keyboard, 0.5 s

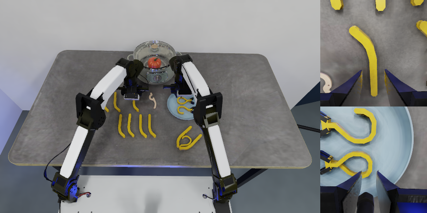R 110 797 624, 1 100 0, -100 1 -2, 18. L -128 804 616, -1 100 5, -100 -1 3, 27. Camera 852, 1 82 57, 100 -2 0

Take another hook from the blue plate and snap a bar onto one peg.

R> a1 f26 w1 L> d2 f27 k4 x1
